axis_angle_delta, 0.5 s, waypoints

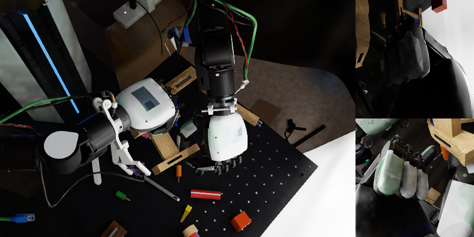R 377 5 189, -48 39 -79, -33 -91 -24, 18, tips 39 93 69, 39 50 73, 24 75 5, 40 72 -8, 55 70 -20. L 482 1 140, -39 -71 -58, 92 -29 -27, 14, tips 19 -91 79, 18 -50 80, 14 -73 18, 31 -73 7, 48 -74 -3. Camera 647 -201 913, -28 30 -91, 73 68 0

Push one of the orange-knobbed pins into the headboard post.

right position: -3.2 -0.6 3.5; rotation: 0.06 -0.99 0.13 9.0; gripper: 2.4; index: 0.0 0.1 0.0
left position: -0.1 -0.2 0.0; rotation: -0.62 -0.29 -0.73 0.5; gripper: 0.0; thumb: 0.0 0.0 0.0; index: 0.0 0.0 0.0
